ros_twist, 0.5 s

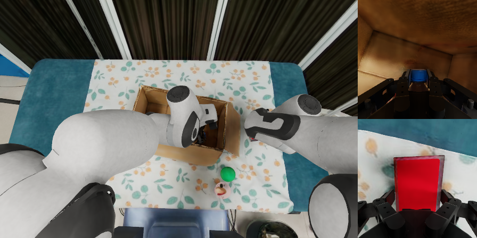R 531 -365 16, 8 2 -100, -97 -23 -8, 85. L 491 -99 40, -10 -31 -95, -98 -14 15, 29. Camera 256 -13 839, 36 2 -93, 4 -100 -1

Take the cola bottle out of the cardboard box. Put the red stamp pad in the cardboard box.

right_twist: {linear: {x: 0.002, y: -0.001, z: -0.006}, angular: {x: -0.03, y: 0.12, z: 0.00}}
right_gripper: {position: 0.041}
left_twist: {linear: {x: 0.001, y: 0.003, z: 0.000}, angular: {x: 0.00, y: 0.00, z: 0.00}}
left_gripper: {position: 0.000}
